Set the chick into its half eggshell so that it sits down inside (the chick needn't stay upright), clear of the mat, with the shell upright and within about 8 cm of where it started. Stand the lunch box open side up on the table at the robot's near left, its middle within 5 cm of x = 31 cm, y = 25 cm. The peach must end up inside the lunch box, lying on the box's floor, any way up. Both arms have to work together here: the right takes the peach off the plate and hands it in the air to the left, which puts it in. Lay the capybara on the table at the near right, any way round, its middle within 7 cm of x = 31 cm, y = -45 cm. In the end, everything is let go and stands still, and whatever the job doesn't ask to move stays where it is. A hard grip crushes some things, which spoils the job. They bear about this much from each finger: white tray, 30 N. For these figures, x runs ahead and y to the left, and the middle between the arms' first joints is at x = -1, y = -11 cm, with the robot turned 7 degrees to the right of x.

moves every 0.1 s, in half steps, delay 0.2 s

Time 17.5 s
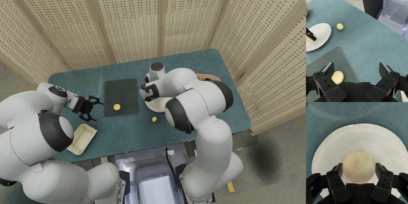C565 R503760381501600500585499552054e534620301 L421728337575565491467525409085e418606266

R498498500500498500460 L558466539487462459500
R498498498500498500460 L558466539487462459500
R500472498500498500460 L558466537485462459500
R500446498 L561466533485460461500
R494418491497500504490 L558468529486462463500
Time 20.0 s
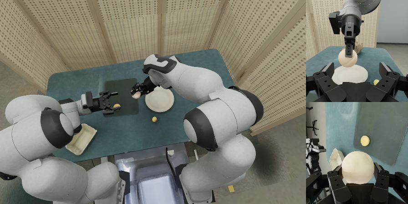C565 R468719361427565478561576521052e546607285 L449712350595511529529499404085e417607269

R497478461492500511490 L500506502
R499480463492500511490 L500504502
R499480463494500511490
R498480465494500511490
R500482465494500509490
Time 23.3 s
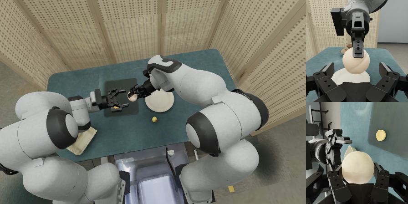C565 R465714355420554476552584515052e547606282 L460713355595511529529499404085e420607271

L526506505
L520504502
L520504502
L520504504
L518506503
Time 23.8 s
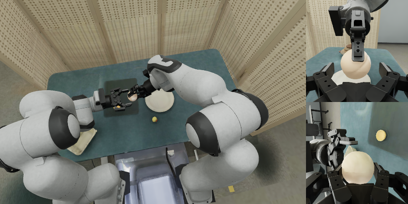C565 R465714355420554476552584515052e547606282 L464713356595511529529499404085e420607271

L518506501
L516506501
L514504501
L510504500
L508502499502500502460
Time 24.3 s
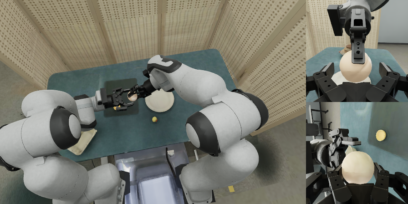C565 R465714355420555476552584515052e547606282 L466714357595511529529499404085e421607272

L506502499502500502460
L504502499502500502460
L504502499502500502460
L504502499502500502460
L507500497500500502460
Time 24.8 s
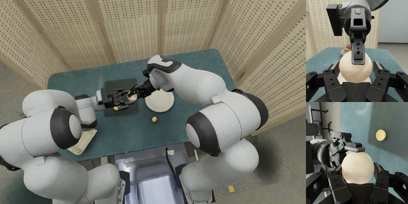C565 R465714355420555475552584516052e547606282 L467714357595511529529499404056e421607272

L507500497500500502460
L505500497500500502460
L505500497
L503500496
L503500496
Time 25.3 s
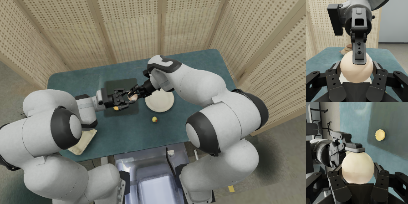C565 R465714355420555475553584516052e547606282 L467714357595512529529500404056e421607272

R498498498 L503500496
R496498497 L503500496
R496498497 L503500496
R496498497 L503500496
R496498497 L503500496
R496496499 L503500496
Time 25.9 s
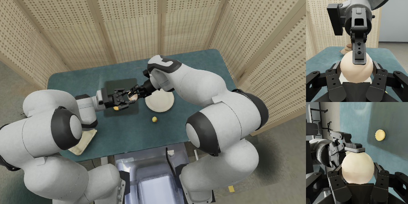C565 R465714355420555475553584516052e547606282 L467714357595512529530500404056e422607272

R496496499 L503500496
R496496499
R496496499
R496496499
R496496501
R496496501
R498496502
R498496502
R498496502500502500528
R498496502500502500528
R498496502500502500528
R502498502500502500520
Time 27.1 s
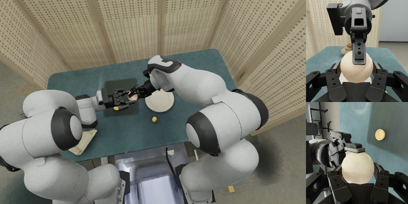C565 R465714355420554475552584515060e547606282 L467714357595513529529500404056e422607271

R506500503502500498511 L491498503
R511504504 L487496506
R511504504 L484496507
R511506504 L484498507
R511506504 L487498506
